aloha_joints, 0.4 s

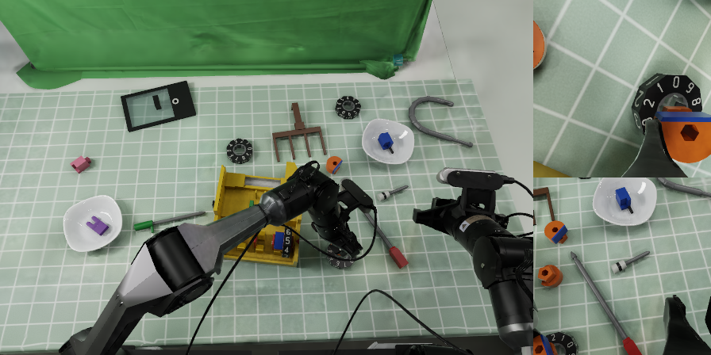R joints -7 55 -42 -1 41 1, 263 -324 205, 63 -7 -77, -8 -100 3, 24. L joints -54 131 -111 -20 64 10, 237 -158 58, -15 -34 -93, -81 -49 31, 39. Camera -1 -1 860, 44 0 -90, 0 -100 0
[-0.949, 2.290, -1.943, -0.344, 1.116, 0.180, 0.40, -0.114, 0.962, -0.726, -0.009, 0.722, 0.012, 0.24]

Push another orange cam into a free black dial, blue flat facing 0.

[-0.958, 2.287, -1.955, -0.362, 1.112, 0.187, 0.00, -0.114, 0.962, -0.726, -0.009, 0.722, 0.012, 0.23]
